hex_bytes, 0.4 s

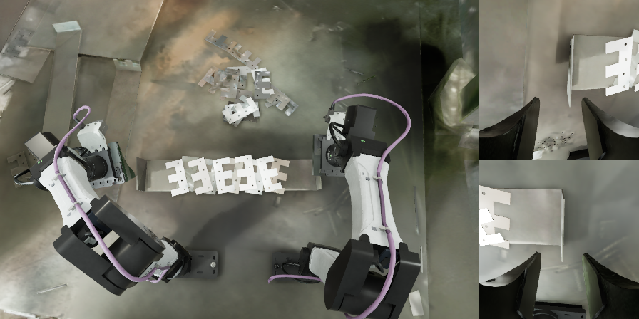R 231 803 239, -6 95 31, 100 6 0, 48. L -303 810 224, 22 87 43, 95 -29 9, 48. Camera 890, 1 95 31, 100 -1 0

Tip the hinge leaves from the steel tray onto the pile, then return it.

7FA80080480080080072F7FF7FB8007FA80A7F971C
